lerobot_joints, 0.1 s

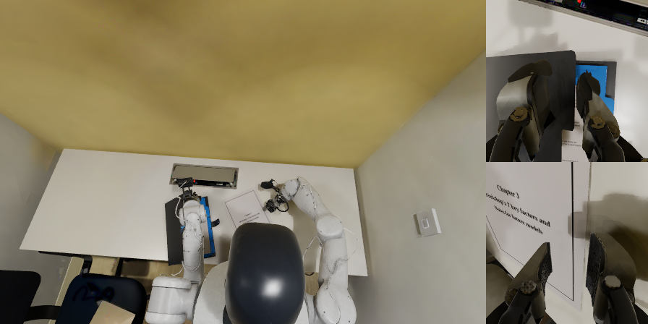R joints -14 -75 -22 -37 38 -21 65, 432 -80 24, -28 54 -79, 37 -70 -61, 30. L joints 84 -97 -94 -117 105 6 -75, 438 319 163, 59 28 -76, 29 -95 -12, 20. Camera 75 31 1362, 43 3 -90, 7 -100 0
{"right_j1.pos": -13.8, "right_j2.pos": -74.5, "right_j3.pos": -21.6, "right_j4.pos": -36.6, "right_j5.pos": 38.0, "right_j6.pos": -21.4, "right_j7.pos": 65.0, "right_grip.pos": 25, "left_j1.pos": 84.3, "left_j2.pos": -96.9, "left_j3.pos": -94.1, "left_j4.pos": -117.2, "left_j5.pos": 105.5, "left_j6.pos": 5.9, "left_j7.pos": -75.5, "left_grip.pos": 16}

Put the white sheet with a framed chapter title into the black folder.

{"right_j1.pos": -14.9, "right_j2.pos": -75.9, "right_j3.pos": -21.7, "right_j4.pos": -33.9, "right_j5.pos": 37.9, "right_j6.pos": -22.3, "right_j7.pos": 65.2, "right_grip.pos": 18, "left_j1.pos": 84.3, "left_j2.pos": -96.9, "left_j3.pos": -94.1, "left_j4.pos": -117.2, "left_j5.pos": 105.5, "left_j6.pos": 5.9, "left_j7.pos": -75.5, "left_grip.pos": 14}
